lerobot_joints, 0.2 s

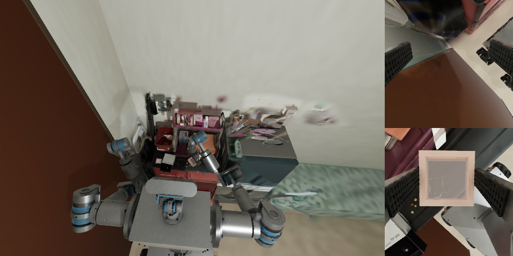R joints 157 -106 -122 -64 17 120 85, 473 -61 95, 20 -6 -98, -71 -69 -10, 69. L joints 46 100 73 111 -158 134 70, 406 388 121, 27 -2 -96, -68 -71 -18, 93. Camera -123 -63 1204, 64 3 -77, 8 -100 3
{"right_j1.pos": 156.7, "right_j2.pos": -105.7, "right_j3.pos": -121.9, "right_j4.pos": -64.5, "right_j5.pos": 16.7, "right_j6.pos": 119.6, "right_j7.pos": 84.7, "right_grip.pos": 74, "left_j1.pos": 46.2, "left_j2.pos": 100.0, "left_j3.pos": 73.4, "left_j4.pos": 111.2, "left_j5.pos": -158.5, "left_j6.pos": 134.2, "left_j7.pos": 70.1, "left_grip.pos": 100}

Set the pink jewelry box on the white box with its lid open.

{"right_j1.pos": 156.4, "right_j2.pos": -105.5, "right_j3.pos": -122.0, "right_j4.pos": -64.5, "right_j5.pos": 16.5, "right_j6.pos": 119.6, "right_j7.pos": 84.8, "right_grip.pos": 63, "left_j1.pos": 46.2, "left_j2.pos": 100.0, "left_j3.pos": 73.4, "left_j4.pos": 111.2, "left_j5.pos": -158.5, "left_j6.pos": 134.2, "left_j7.pos": 70.1, "left_grip.pos": 100}
